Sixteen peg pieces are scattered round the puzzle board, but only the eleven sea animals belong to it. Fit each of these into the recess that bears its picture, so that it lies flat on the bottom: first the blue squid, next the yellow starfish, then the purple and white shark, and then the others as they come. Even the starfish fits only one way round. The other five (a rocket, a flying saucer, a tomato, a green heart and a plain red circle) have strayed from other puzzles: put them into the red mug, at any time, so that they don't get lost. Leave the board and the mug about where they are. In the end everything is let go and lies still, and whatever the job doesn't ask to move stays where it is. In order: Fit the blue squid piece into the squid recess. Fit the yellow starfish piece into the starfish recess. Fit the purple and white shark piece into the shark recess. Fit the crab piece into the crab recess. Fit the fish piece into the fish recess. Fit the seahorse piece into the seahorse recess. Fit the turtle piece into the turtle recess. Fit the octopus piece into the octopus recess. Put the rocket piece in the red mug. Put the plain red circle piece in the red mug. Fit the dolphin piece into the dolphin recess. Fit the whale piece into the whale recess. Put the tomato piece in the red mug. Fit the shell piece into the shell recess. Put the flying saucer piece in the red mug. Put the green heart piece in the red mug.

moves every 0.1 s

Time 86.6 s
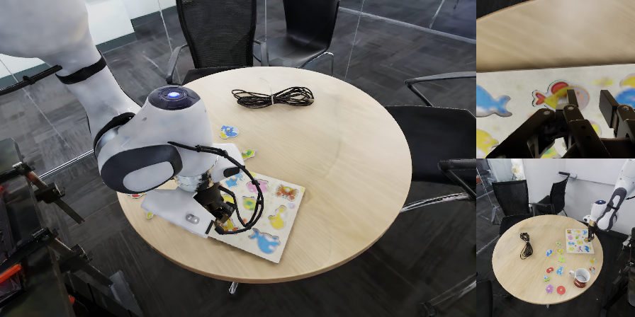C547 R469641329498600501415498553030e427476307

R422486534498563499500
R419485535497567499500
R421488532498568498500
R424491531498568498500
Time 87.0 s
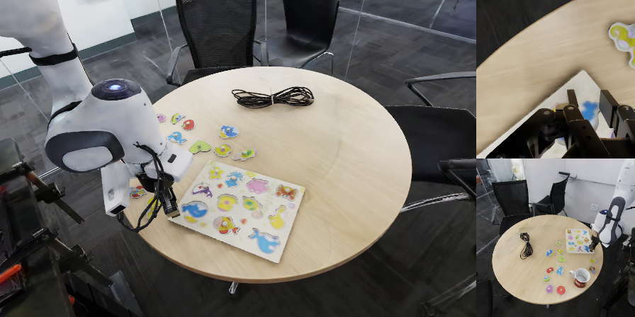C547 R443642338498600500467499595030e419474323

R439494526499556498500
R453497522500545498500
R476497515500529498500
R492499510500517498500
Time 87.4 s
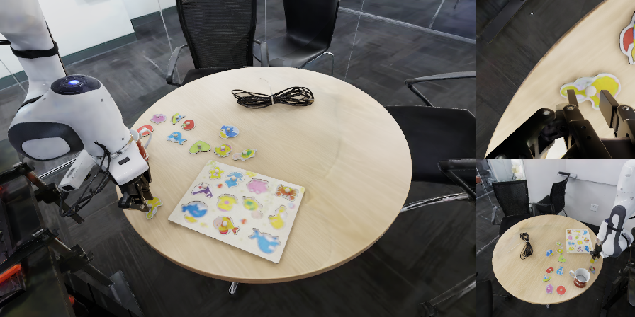C547 R428642343498600499508501600030e414474331

R502498507501509498500
R506498508501505498500
R505497508501503498500
R505497509501503499500
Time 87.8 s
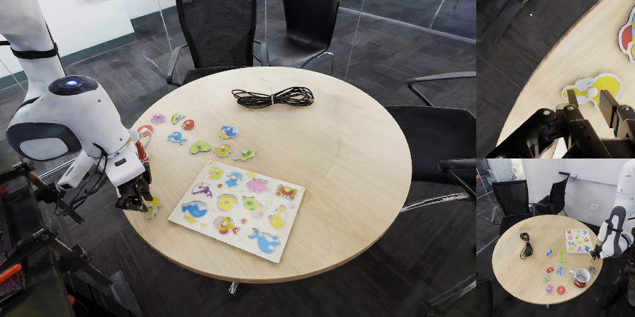C547 R427642342499600499514501599030e414474331

R504498508
R503498508
R503498507
R501498505
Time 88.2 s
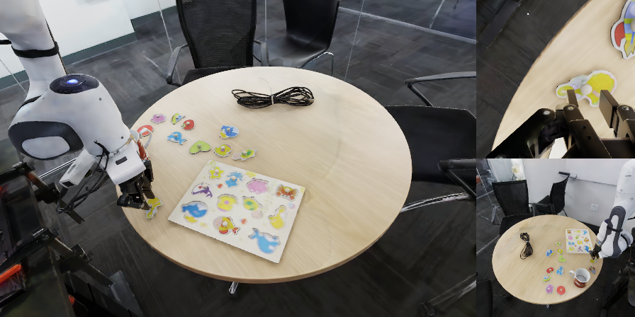C547 R428642344500600500516500599030e414474331

R500499502
hold
hold
hold
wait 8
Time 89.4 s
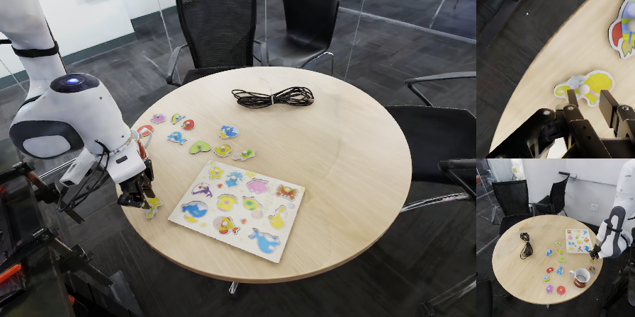C547 R428642344500600500516500599030e414474332

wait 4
R500504500
R500508500
R500513500
R500518500
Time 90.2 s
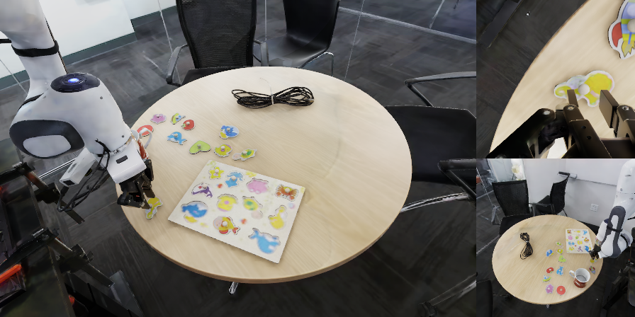C547 R428642345499600500516500599030e414474332

R500520500
R502521501
R503519502
R504516503
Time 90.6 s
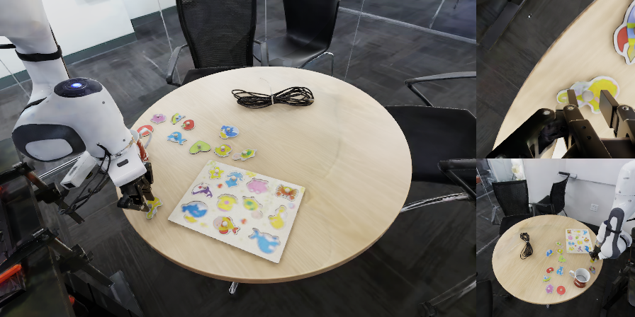C547 R427644344498600499516501599030e414476332

R505514503
R505512502
R505512502
R504511502
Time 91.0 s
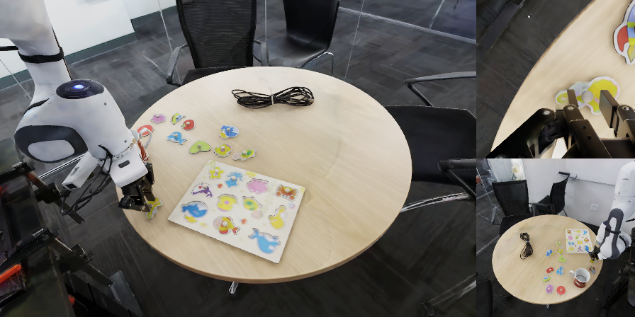C547 R427645344498600499516501599030e415477333

R504510502
R503508501
R502505500501499499470
R501502500501499499470
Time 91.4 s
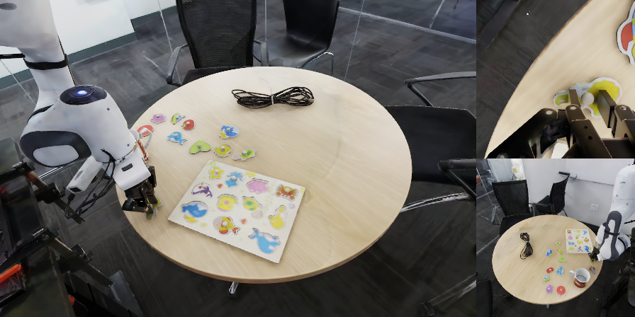C547 R428648345500600500516500599022e416480333

R500499500500500500473
R498500499500500500483
R498496500500500500487
R498491500500500500487
R498473500500500500487
R499454500
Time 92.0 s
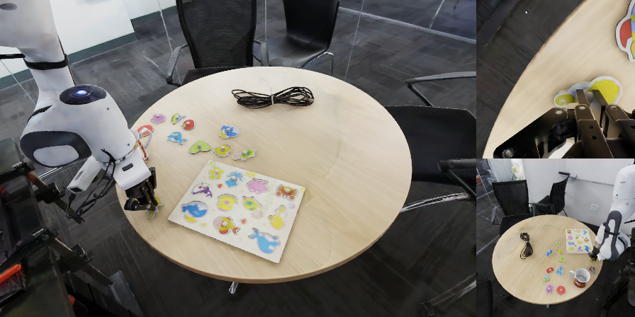C547 R429647345500600500516500599012e415478332

R508436498500490500490
R515422495499482501490
R531430491499464501490
R544442488498450501490
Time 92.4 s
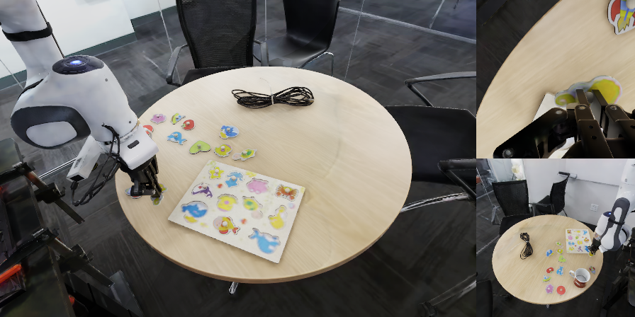C547 R438632345502600501493499600012e412466328

R554461484499439500490
R561477481499434500490
R567490482499432500490
R572498484499431500490
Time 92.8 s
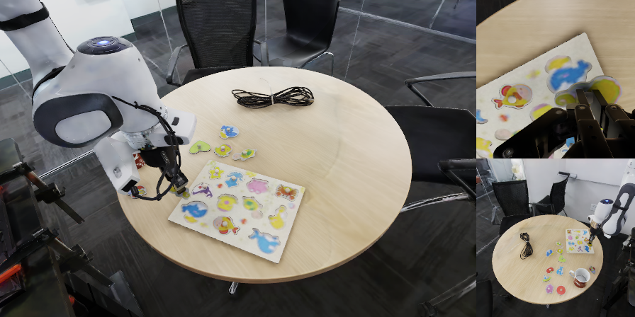C547 R454626341503600502439500579012e414461318

R574507489500430500490
R574515494501430501490
R575523497501429501490
R577527498501429501490
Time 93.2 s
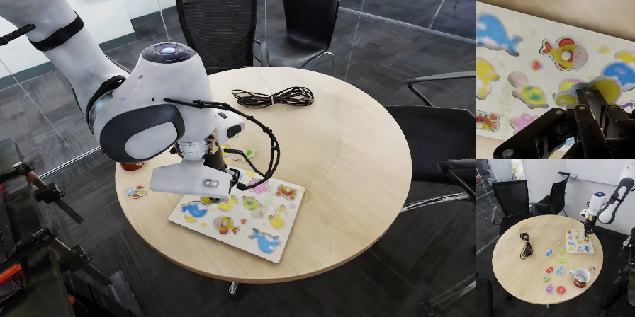C547 R476627336501600504402501519012e425467302

R578530499502429501490
R579531501502429502490
R578531502502432502490
R576531503502435502490
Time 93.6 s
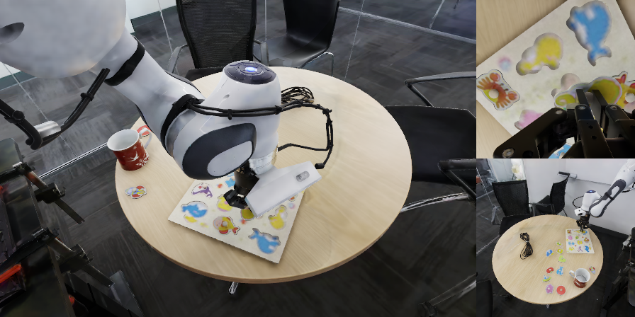C547 R498634332497600504414500449012e434483287

R561529506502448502490
R547527508502461502490
R528520511501476501490
R516513513500486501490
